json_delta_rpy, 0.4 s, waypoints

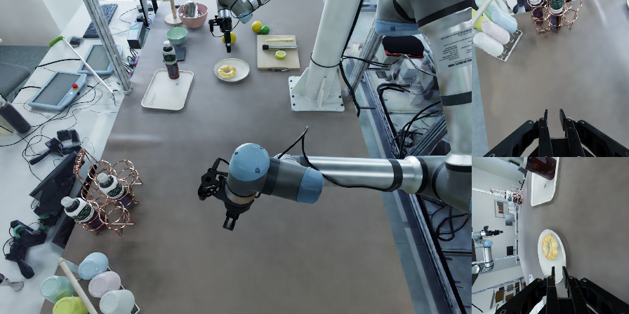R 461 -295 67, -14 82 -55, 9 -54 -83, 20. L 396 801 253, 15 -2 -99, -29 -96 -3, 30. Camera 369 1117 1014, 3 -57 -82, -100 -3 -1

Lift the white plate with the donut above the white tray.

{"right": {"position": {"x": -2.2, "y": 14.2, "z": -35.7}, "rotation": {"roll": -2.6, "pitch": -0.3, "yaw": 0.2}, "grip": 0.22}}
